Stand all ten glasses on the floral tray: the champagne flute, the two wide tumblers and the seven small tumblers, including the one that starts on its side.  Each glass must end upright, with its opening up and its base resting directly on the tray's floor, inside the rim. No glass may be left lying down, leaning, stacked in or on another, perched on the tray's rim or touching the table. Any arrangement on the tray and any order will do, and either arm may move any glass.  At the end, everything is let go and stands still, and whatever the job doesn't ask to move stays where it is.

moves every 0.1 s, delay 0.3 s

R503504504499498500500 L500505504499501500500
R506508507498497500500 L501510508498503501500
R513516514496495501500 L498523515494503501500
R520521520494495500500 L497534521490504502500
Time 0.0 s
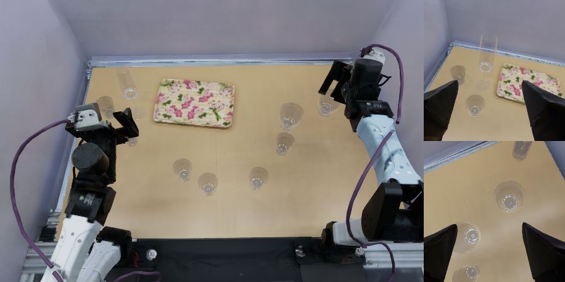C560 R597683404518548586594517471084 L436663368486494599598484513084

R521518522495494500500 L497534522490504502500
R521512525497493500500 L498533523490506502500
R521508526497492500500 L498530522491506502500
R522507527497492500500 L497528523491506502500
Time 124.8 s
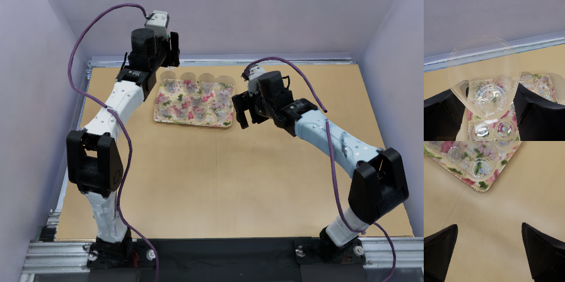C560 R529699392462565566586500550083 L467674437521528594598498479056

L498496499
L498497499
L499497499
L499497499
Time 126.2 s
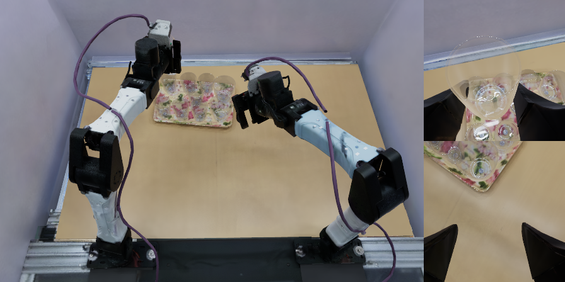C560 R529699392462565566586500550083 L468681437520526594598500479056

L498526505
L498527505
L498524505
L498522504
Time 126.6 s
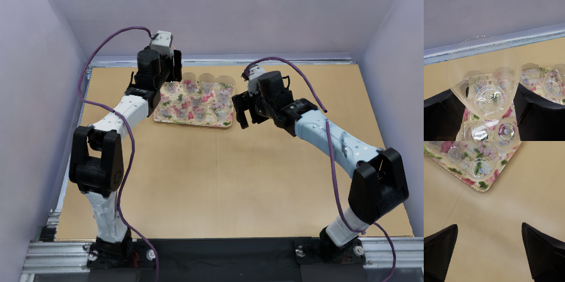C560 R529699392462565566586500550083 L467690436520525595598500479056

L498516505
L498512504
L498510504
L497511503
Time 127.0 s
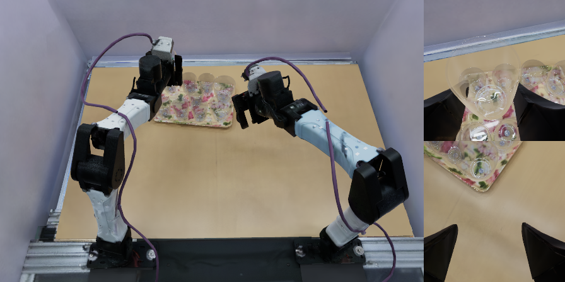C560 R529699392462565566586500550083 L467694436520525595598500479056

L497512503
L497513503497500500490
L497513502497500500490
L497509502
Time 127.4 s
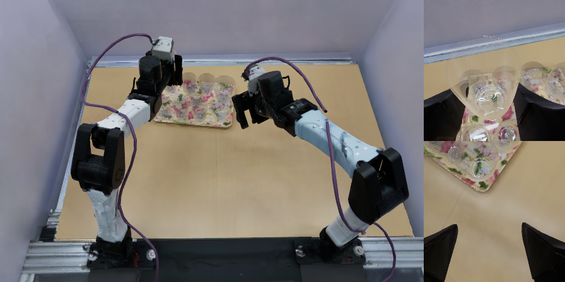C560 R529699392462565566586500550083 L468694436520523595598500479056

L498503501
hold
L501500500499500500523
L502500499499500500523
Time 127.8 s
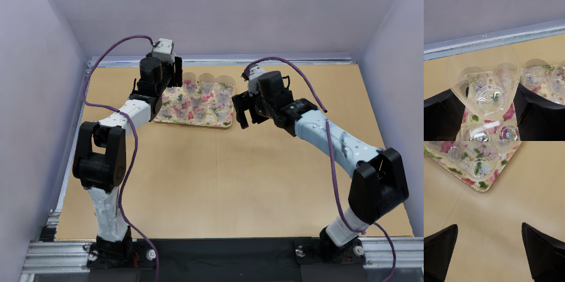C560 R529699392462565566586500550083 L467697437520525595598500480056

L502500499499501500520
L502500499
L500498492
L498495484
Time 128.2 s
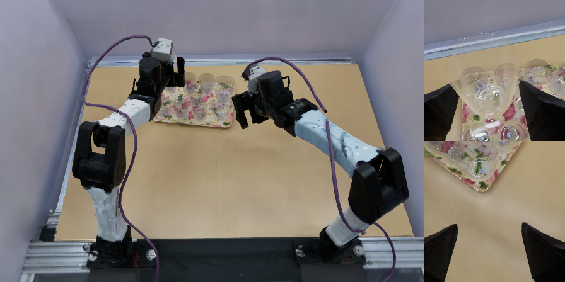C560 R529699392462565566586500550083 L466697437519525595598500480077

L496491470
L495486457
L495478452500501500500
L494474451
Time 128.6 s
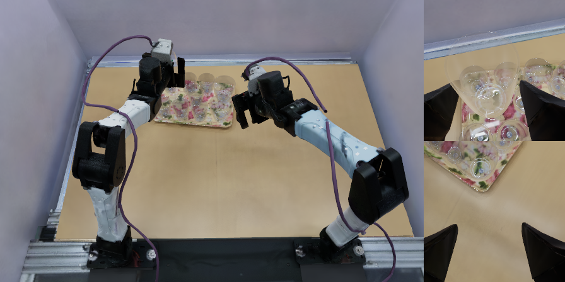C560 R529699392462565566586500550083 L466698436520526595598500480078

L493479451
L492489449497500501500
L495497460496501501500
L496499464496500501500
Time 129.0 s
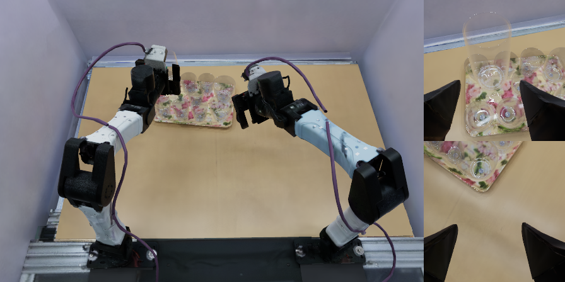C560 R529699392462565566586500550083 L464691424520524595598500480078

L496502468496500501500
L496505467495500501500
L496503470496500501500
L497501475496500501500
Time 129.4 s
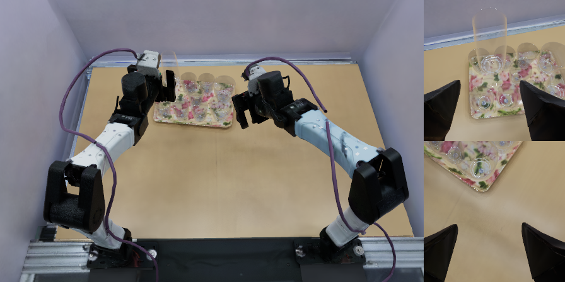C560 R529699392462565566586500550083 L461685413520522595598500480078

L498505478496500501500
L500509483495500501500
L500511483495500501506
L500509484496500501506
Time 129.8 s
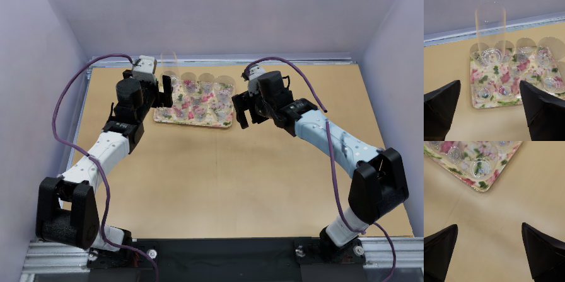C560 R529699392462565566586500550083 L460683407520522595598500480078

L499508483496500501505
L499505482497500501500
L500505484497500501500
L500508486496500501500
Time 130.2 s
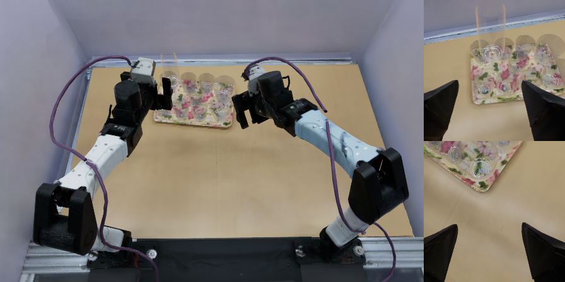C560 R529699392462565566586500550083 L459682405520523595598499480083

L501511489496500501500
L501513491496500501500
L501512491496500501500
L501511491496500501500
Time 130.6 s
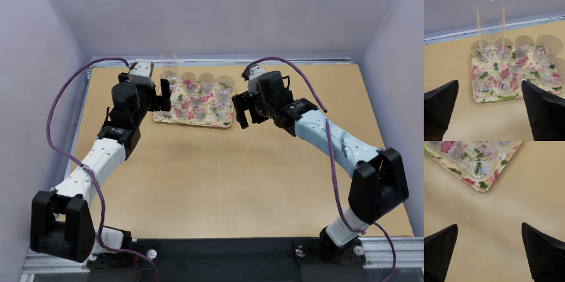C560 R529699392462565566586500550083 L459680402520522596598499480083

L501508493497500501500
L500505495
L500503498
hold
